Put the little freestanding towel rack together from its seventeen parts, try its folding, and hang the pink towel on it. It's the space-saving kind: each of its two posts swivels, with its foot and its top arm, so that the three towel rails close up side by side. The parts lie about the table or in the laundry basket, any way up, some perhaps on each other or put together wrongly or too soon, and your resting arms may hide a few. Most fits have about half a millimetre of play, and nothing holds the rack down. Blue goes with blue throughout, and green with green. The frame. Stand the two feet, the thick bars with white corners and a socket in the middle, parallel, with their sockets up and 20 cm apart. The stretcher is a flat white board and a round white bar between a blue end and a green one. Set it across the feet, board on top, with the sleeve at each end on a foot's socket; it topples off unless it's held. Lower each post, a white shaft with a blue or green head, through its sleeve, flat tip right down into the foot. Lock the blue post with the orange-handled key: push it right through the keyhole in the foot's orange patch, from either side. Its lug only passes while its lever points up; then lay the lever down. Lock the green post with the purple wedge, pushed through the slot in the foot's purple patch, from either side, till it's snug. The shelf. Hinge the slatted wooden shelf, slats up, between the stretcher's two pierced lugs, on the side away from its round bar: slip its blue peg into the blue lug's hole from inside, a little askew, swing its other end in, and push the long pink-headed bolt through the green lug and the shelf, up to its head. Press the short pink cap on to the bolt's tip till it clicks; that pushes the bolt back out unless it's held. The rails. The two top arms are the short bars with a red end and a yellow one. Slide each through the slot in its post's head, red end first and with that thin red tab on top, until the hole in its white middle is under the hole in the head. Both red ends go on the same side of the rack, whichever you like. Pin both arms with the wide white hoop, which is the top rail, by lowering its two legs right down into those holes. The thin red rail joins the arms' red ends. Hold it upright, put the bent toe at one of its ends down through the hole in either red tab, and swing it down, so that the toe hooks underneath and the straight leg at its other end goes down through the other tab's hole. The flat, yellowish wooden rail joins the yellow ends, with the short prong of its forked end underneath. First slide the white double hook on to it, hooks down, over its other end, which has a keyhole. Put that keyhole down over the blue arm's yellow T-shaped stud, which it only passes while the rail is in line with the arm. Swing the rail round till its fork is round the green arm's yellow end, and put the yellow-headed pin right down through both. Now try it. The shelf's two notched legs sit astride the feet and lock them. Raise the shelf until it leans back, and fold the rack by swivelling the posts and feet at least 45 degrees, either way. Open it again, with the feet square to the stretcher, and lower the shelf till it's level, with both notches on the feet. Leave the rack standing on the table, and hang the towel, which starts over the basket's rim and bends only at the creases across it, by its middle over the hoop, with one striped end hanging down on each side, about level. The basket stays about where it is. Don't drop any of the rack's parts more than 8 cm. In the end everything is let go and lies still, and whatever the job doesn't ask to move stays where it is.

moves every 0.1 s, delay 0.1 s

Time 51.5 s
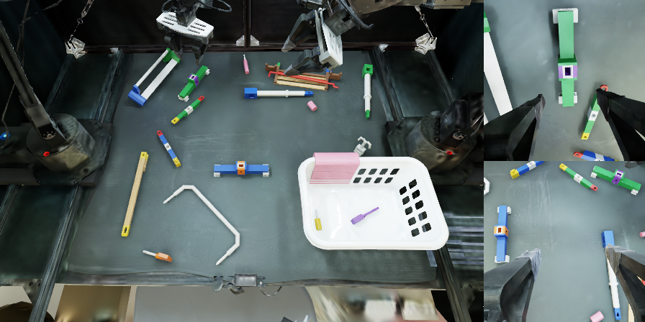C560 R521608370425566507503493600059 L459646415500600500590500456048

R513484483499500513500
R514486483499500513500
R513486486499501513500
R507493490500500508500
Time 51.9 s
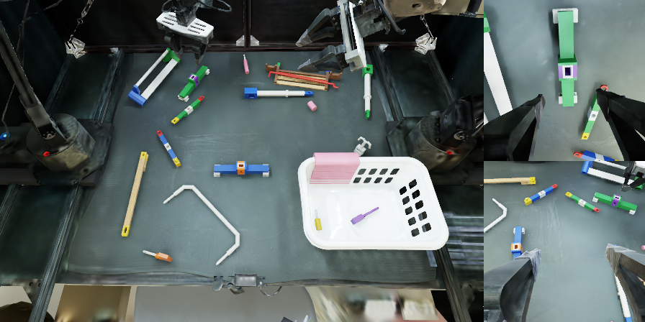C560 R526600364414550508506495600059 L459646415500600500590500456048

R507496492500500506500
R507499492499500505500
R506499493499500506500
R505501494499500504500
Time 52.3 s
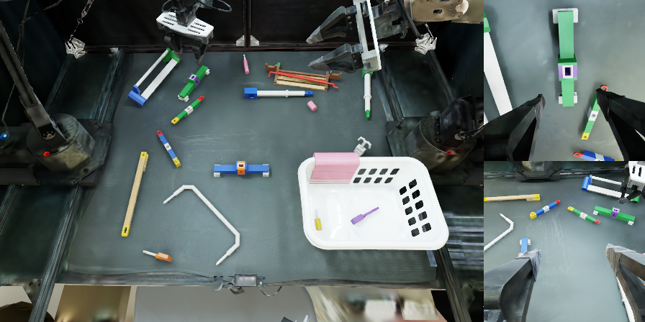C560 R530596362409541508508496600059 L459646415500600500590500456048

R504501495499500503500
R503502495500500503500
R502501496499500503500
R502502495499499503500
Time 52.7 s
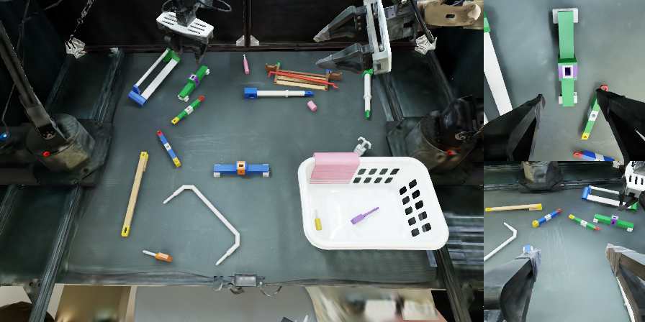C560 R532593360407534509509497600059 L459646415500600500590500456048

R501504497
R499506499
R497507500
R497507501
